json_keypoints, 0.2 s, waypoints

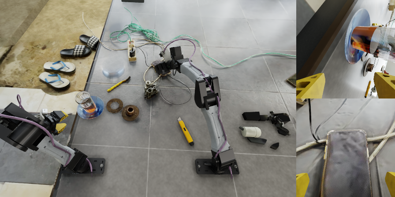R 626 -85 47, 60 41 -69, 57 -82 0, 94. L 209 441 76, 61 -54 -57, 44 -36 82, 60. Camera -146 23 861, 53 -1 -85, 0 -100 2
{"right": {"points": [554.9, -134.0, 129.3, 594.1, -37.5, 46.8, 658.8, -131.8, 46.4]}, "left": {"points": [135.2, 506.7, 144.5, 226.3, 426.8, 108.2, 190.9, 455.8, 43.0]}}

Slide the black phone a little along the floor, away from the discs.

{"right": {"points": [557.0, -129.2, 115.8, 598.1, -33.4, 33.4, 661.1, -128.9, 33.1]}, "left": {"points": [135.1, 506.4, 144.6, 226.2, 426.5, 108.4, 190.7, 455.6, 43.0]}}
